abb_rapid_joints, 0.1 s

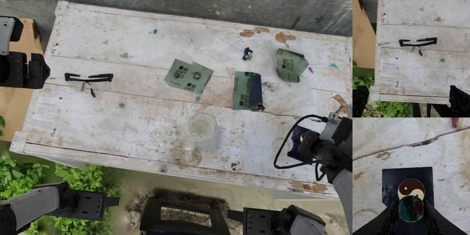R joints -18 67 29 -23 0 0, 251 -395 45, 46 -16 -87, -32 -95 0, 30. L joints 12 78 99 -84 6 10, 275 355 302, 45 0 -89, 1 -100 0, 94. Camera 41 9 806, 30 2 -95, 10 -99 1
T_ROB_R: MoveAbsJ [-18.1,66.7,29.0,-22.9,-0.1,-0.2], vmax, fine, tool0;
T_ROB_R: g_MoveTo 30.1;
T_ROB_L: MoveAbsJ [12.4,77.8,98.5,-84.4,5.5,9.8], vmax, fine, tool0;
T_ROB_L: g_MoveTo 94.0;

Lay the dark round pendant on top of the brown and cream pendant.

T_ROB_R: MoveAbsJ [-18.5,64.8,28.5,-21.3,-0.3,-0.4], vmax, fine, tool0;
T_ROB_R: g_MoveTo 27.4;
